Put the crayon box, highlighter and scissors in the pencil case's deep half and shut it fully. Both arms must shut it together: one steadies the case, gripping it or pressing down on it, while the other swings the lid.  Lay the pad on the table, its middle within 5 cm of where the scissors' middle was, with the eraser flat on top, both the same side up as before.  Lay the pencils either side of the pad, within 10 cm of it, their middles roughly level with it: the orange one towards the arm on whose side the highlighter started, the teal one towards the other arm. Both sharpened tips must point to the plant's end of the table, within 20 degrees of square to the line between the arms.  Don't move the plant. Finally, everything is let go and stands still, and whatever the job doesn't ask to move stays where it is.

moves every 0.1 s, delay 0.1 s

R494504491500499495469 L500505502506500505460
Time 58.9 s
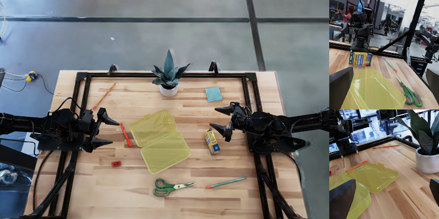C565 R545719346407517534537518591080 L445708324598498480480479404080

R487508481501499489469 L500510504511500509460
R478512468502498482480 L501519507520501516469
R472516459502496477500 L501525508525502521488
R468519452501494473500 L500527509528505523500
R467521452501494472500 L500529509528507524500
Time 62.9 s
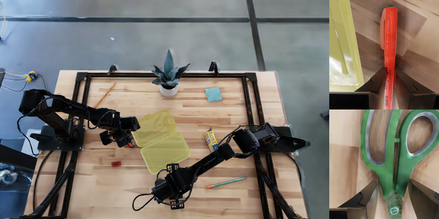C565 R503762277489599498489501599031 L446759337514599507410515459009

hold
hold
L499491500
L498481500
R500484500 L494472499
R500467500 L489469499
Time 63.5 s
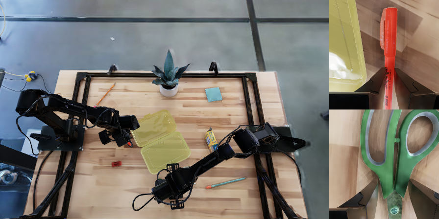C565 R503761276489599498489501599031 L444753337513599506410515459009

R499463500 L489476499
R500469500 L491485499
R499483499 L496493500
R499493499 L499497500
hold
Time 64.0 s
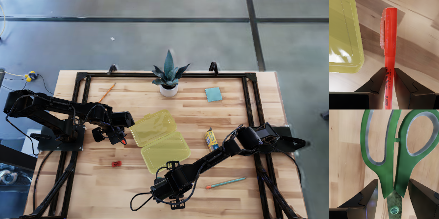C565 R503748277489599498489501599031 L441746337513599506410515459009

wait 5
R496498516500492500490
R491494533500483500490
R486494552501473500490
R483495561500468500490
R482498564500467500490
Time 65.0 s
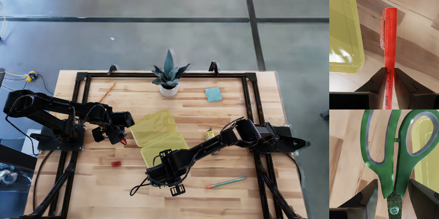C565 R498747295491599494458501591031 L441746337514599506410515459009

R483500563500468500490
R488500547500475500490
R492500534499482500490
R496500514499492500490
R499499504
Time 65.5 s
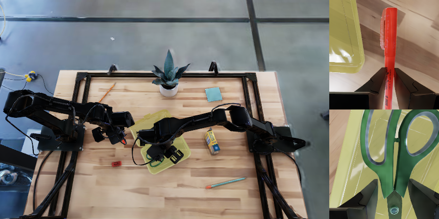C565 R492746317494599489427503568031 L441746337514599506410515459009

hold
hold
hold
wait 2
R500512498501498500490
R501523496
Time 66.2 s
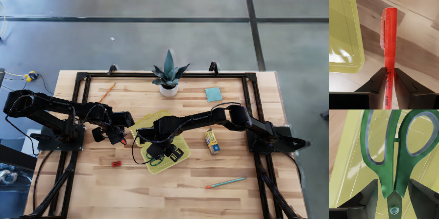C565 R493747316494599489427503569031 L441746337514599506410515459009

R501529497
R501528499
R500521501
R500517501
R500509500
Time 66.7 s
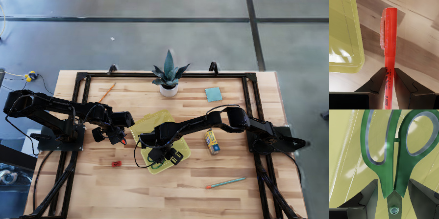C565 R493759315494599489426503567031 L441746337514599506410515459009

R500503500
hold
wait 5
R501501500500499500514
R501501501500499500512
R500500500500500500510
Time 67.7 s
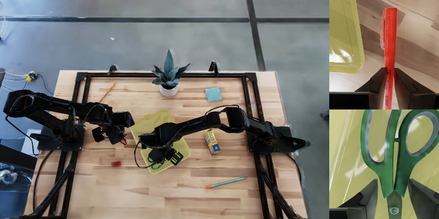C565 R493760315494599489426503567041 L441746337514599506410515459009

hold
hold
hold
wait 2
R500490500
R500480500
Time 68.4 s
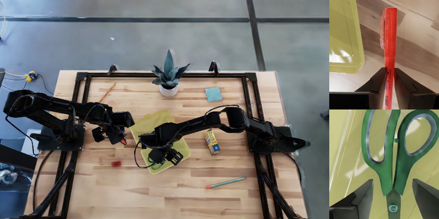C565 R493759315494599489426503567041 L441746337514599506410515459009

R505469492500497500515
R509463484501494501515
R521475467502488501509
R531490454503483500500
R545497459504479499500
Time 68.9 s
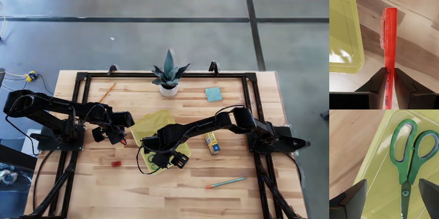C565 R500747303496599491417502555056 L441746337514599506410515459009

R553495471504478500500
R560493490504479500500
R562493502504479499500
R560493515503479499500
R558493523503479500500
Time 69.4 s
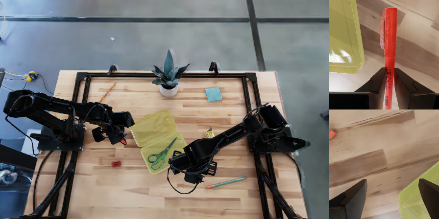C565 R529743298500600495402501521056 L441746337514599506410515459009

R549493536503479499500
R541494546503478499500
R527496553503479498500
R517497554502481499500
R507497541502487500500
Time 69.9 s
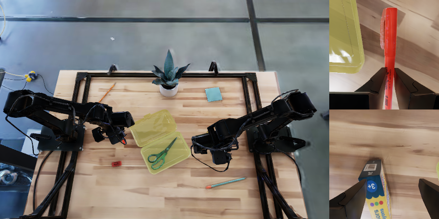C565 R547740320503600499401502485056 L441746337514599506410515459009

R504499527501491500500
R501499512500496500500
R501500504
hold
hold
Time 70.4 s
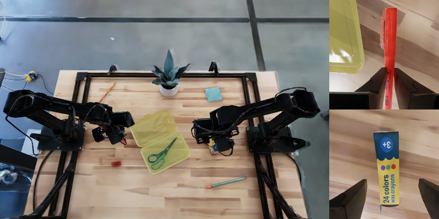C565 R548739327503600500403503477056 L441746337514599506410515459009

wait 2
R502506498501497500500
R506514495500494500500
R504519497500495500500
R501520498
R500519500
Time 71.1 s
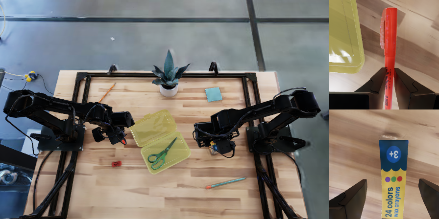C565 R549746326502600500404502471056 L441746337514599506410515459009

R500518500
R500510500500500500460 L514494495500506500493
R501504500500500500460 L529487490500513501493
R500501500500500500460 L549485483500520501493
R500501500500500499475 L559488480500524501493
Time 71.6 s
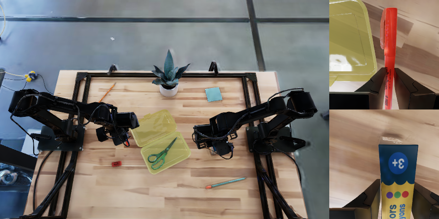C565 R549750326502600500404502471022 L451742334513599504405514473009

R500500500500500499479 L564494478499525501493
R501500500500500500480 L564498478499525501493
R502486500500500500480 L565500477500525500493
R503472501 L565501477500525499493
R521471503 L562503478500525499493
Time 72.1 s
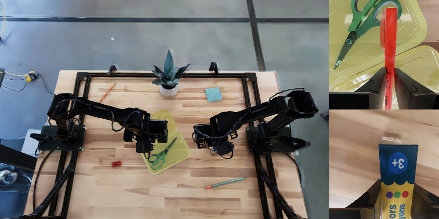C565 R550745326503600500404503471022 L484741322514599498402514516009

R540479504 L562504479499525499493
R538489504 L546505484500519500493
R527493503 L532506489500513500493
R512498502 L515504495500506500493
R504500501 L505501499
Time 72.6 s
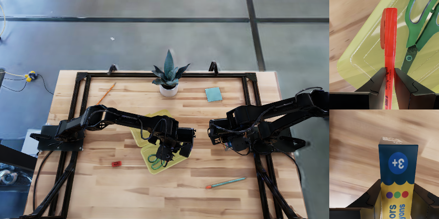C565 R565739327503600500404503472022 L504743315513599493411514543009

hold
hold
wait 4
L500512499
L501524499
L501528499
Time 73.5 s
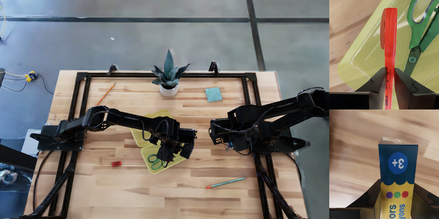C565 R564739327503600500404503472022 L504748315512599493411514543009

L500526500
L499520500
L500515500
L500508500
L501502500
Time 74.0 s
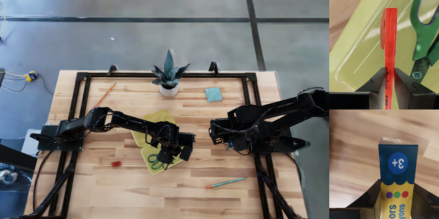C565 R564739328503600500404503472022 L504757315512599493411514543009

hold
hold
hold
hold
L500500500500499500514
L500499500500499500513
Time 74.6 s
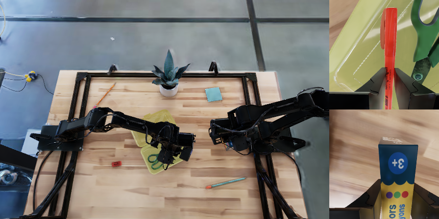C565 R564739328503600500404503472023 L504757315513599493411514543010

L500500500500500500510
L500500500
hold
hold
hold
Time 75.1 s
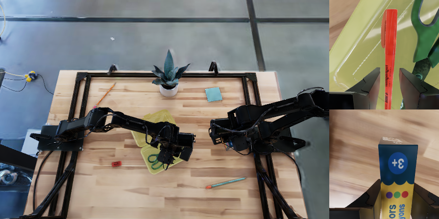C565 R564739328503600500404503472023 L504757315512599493411514543020

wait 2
L500490500
L499479500
L490469508499491501512
L481466516498482502512
R485492497505509503490 L466482531496467504507
R470484495509518506490 L454497539494457505500
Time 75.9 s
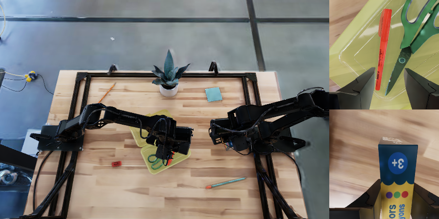C565 R563738327502600501403502474023 L497744321512599493403513522032

R450481491514528511490 L447505544494452506500
R440484489515533514490 L448503543495452505500
R434490488515535517490 L448503543496452505500
R432494489514534519490 L448503543496452505500
R433498488513533521490 L448503543496452505500
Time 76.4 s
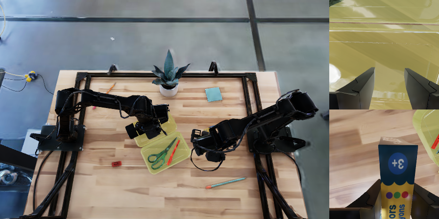C565 R534732322487594530406479526022 L471746343508600494420503440032

R433499488512532523490 L448503543497452505500
R433501487510530526490 L448504543497452504500
R432502487509529528490 L448503543498452504500
R439512489508526527490 L448504543498452504500
R444518490507524527490 L448503543499452504500
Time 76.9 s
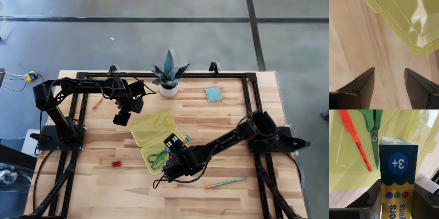C565 R501735317473577558448437558022 L446747365505600495491495401032

R466526494505515517490 L448503543499451503500
R483529496502506509490 L448503543499451503500
R495525499 L448503542500452503500
R498518500 L450503542500454503500
R500508500 L462503531500465502500
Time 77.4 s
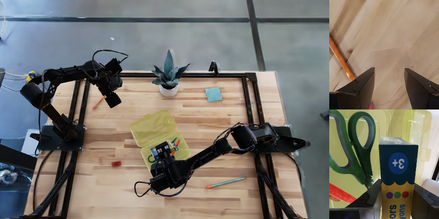C565 R492747315469569565467428561023 L420748387502600497569497427032

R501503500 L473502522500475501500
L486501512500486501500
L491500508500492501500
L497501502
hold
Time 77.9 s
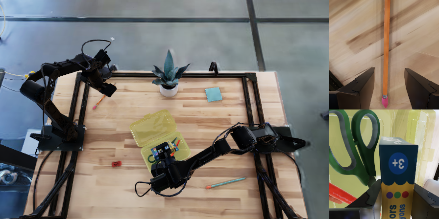C565 R492748315469569565467428561023 L412749394501600498585498447032

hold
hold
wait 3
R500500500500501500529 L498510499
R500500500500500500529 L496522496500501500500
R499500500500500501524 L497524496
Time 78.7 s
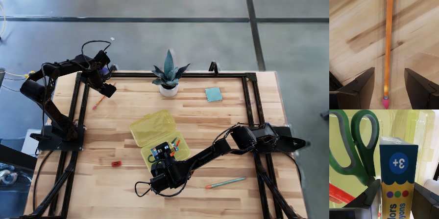C565 R492748315469569566467428560044 L411753393501600498585498447032

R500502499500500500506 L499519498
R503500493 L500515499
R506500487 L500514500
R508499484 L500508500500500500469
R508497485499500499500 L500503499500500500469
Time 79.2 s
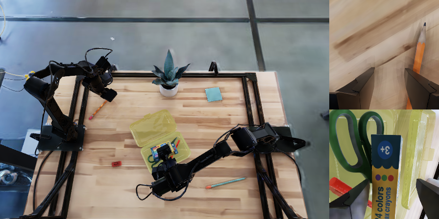C565 R494748311469569566467427560050 L411760392501600498584498446020

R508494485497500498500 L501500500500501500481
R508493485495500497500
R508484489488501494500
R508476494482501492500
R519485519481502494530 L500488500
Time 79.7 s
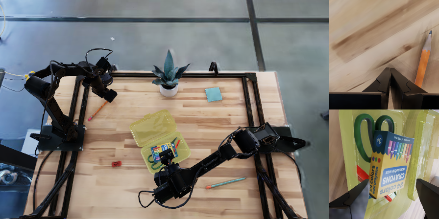C565 R498741305475580554463440571050 L411760392501600498584498446000

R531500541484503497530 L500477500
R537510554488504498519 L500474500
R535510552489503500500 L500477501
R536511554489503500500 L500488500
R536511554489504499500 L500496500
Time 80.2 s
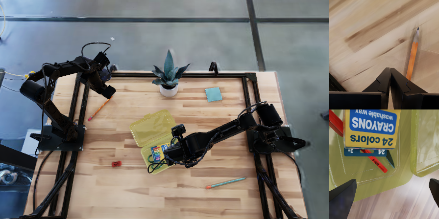C565 R515742329480591536466459585079 L411750392501600497584498446000

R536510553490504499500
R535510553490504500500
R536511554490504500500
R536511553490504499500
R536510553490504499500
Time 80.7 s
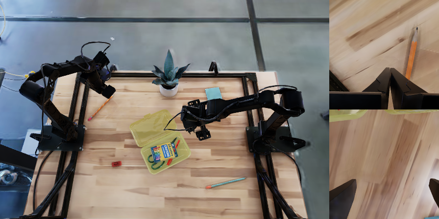C565 R533747356483597520473476593079 L411751392501600498584498445000

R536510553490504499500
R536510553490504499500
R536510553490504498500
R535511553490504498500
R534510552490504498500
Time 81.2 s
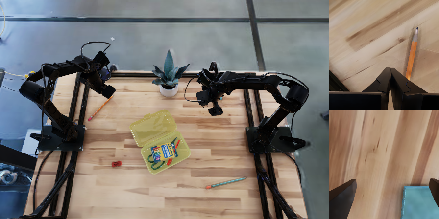C565 R552752382486599504480493598079 L411751392501600498584498445000

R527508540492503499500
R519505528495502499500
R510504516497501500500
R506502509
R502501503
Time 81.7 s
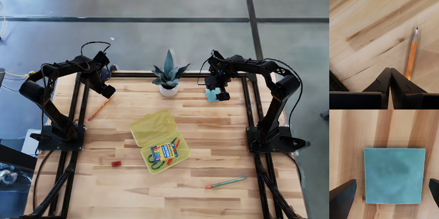C565 R561755396487599495483502599079 L411751392501600498584498445000

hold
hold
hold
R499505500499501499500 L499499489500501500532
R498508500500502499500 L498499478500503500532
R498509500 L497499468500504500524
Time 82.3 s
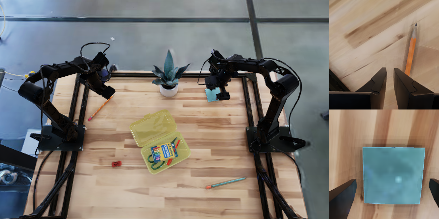C565 R561756396487599495484503599079 L410750388501600498583498444026

R499509500 L496498464500504500506
R500510500 L497498471500503500500
R500511501 L498499480500502500500
R500507500 L499500491
R501503500 L500500497
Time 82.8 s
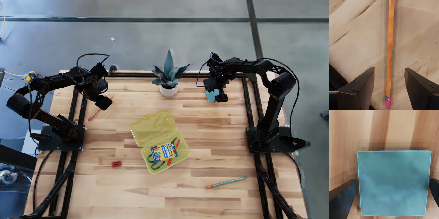C565 R560761396487599495485503599079 L409750376501600498580498440032

R501500499499500500481
R500499501500500500481
R500500500500500500486
R500500500500500500486
R500500500500500500486
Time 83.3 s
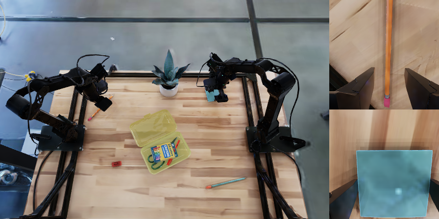C565 R560761396487599495485503599075 L409750376501600498580498440032

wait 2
R500488501
R500476500
R499473501
R500478499
R500489500
R501496500
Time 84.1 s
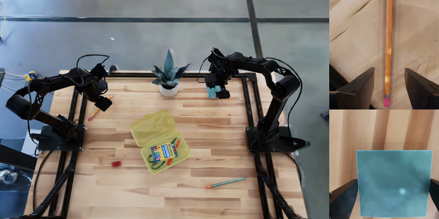C565 R560751396487599495485503599075 L409750376501600498580498440032

hold
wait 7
R506501486 L499511499
R512500473 L498521497
R518501454500501500490 L498523497
R521500444500503500490 L498519498
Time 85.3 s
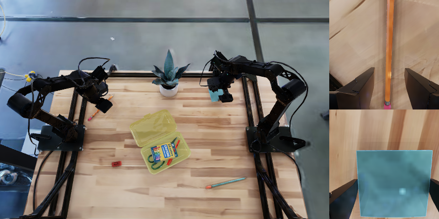C565 R564750386487599495485503599075 L408756375501600498580498440032

R516501437 L499515499
R508501436500503500490 L500514499
R496501436 L500508500500500500468
R488500438500503500490 L500503500500501500468
R478500439 L500500500500501500481
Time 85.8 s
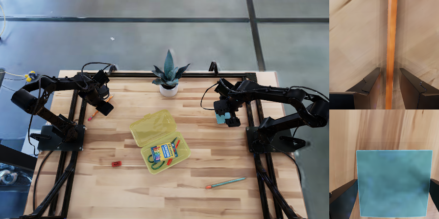C565 R566750354487599496489502599075 L408761375501600498580498440007

R473501440500502500490 L500500500500500500494
R471500442500503500490 L500500500500500500495
R470500443500503500490 L500501499499500500495
R470500442 L500488500
R470500441500502501490 L499477500
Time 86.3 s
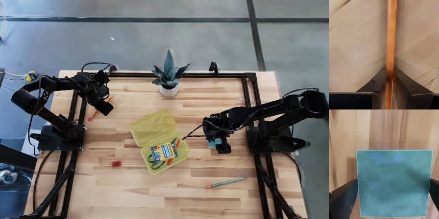C565 R552750324488599497492502600075 L409759376501600499580498440007

R470500441 L500474501
R470500442500503500490 L501478500
R469500442 L501487501
R468500442500502500490 L500495500
R462501447500503500490
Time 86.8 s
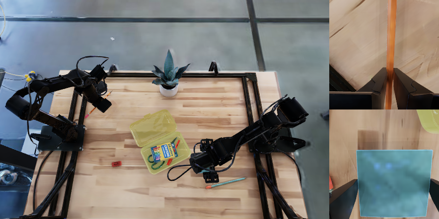C565 R536751295488599498495501600075 L408751375500600498580498440007

R457500451500503501490
R449500462
R443500470500502500490
R439501480500503500490
R440500484
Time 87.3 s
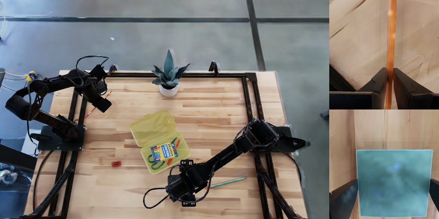C565 R510753277488599499500501600075 L408751375501600498580498440007

R458510490
R476519495
R490520497
R496515499
R499507500
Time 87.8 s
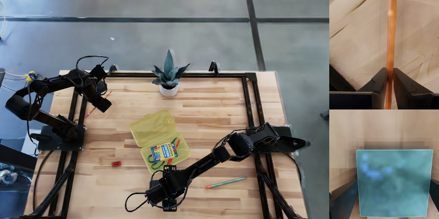C565 R498760275488599499501501600075 L408751375501600498580498440007

R500503500
hold
hold
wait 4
R500500500500501500514 L508499487500497500495
R500500499500501500506 L516497475500494500495
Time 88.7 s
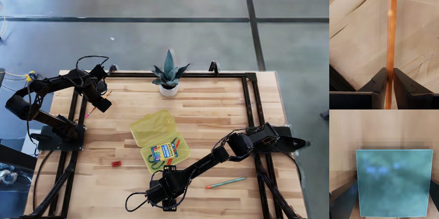C565 R498761275488599500501501600075 L409750374501600499580498440007

R500501500501500500505 L526496459500490500495
L531496451500487500495
R500491500 L534497446500486500495
R500482499 L534498446500486500495
R515478502500499499460 L534499446500487500495
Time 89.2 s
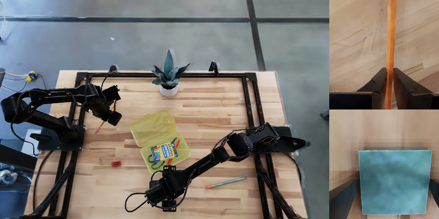C565 R498758274488599500501501600079 L424749350501600499591499457007

R530481503500497498460 L534500446500486500495
R547491504500495497465 L534500447500486500495
R555496505500494497484 L535500447500487500495
R560500506501494497494 L535500447500487500495
R561500506501494496500 L536500447500487500495
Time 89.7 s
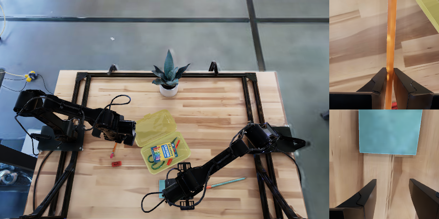C565 R521752277493600500493500600033 L441749323500600499598500479007

R561499506501494496500 L535500447500486500495
R560499506500494497500 L535500447500486500495
R560499506500494497500 L535500447501487500495
R559500506500494497500 L534501447501487500495
R552500506500495497500 L534502447500487500495
